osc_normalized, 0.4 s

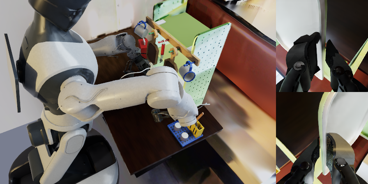R 448 -185 149, 21 73 -65, -4 68 74, 9. L 453 38 148, 29 -60 -75, -5 77 -64, 6. Camera -40 -735 1077, 31 57 -76, 88 -47 0

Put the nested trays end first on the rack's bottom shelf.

[0.008, 0.001, -0.001, 0.000, 0.000, 0.000, 1.00, 0.006, 0.001, -0.003, 0.000, 0.000, 0.000, 1.00]
